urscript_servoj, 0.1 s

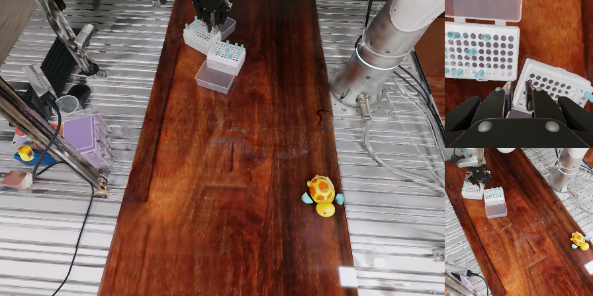R joints -18 -17 14 124 -6 51 -76, 489 -146 107, 1 1 -100, 97 -24 1, 16. Camera 399 597 691, 4 -45 -89, -100 -7 0
servoj([-0.3198, -0.2980, 0.2386, 2.1619, -0.1080, 0.8953, -1.3282])
rq_move(213)

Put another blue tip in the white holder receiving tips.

servoj([-0.3262, -0.2136, 0.2809, 2.3047, -0.1025, 0.9346, -1.4213])
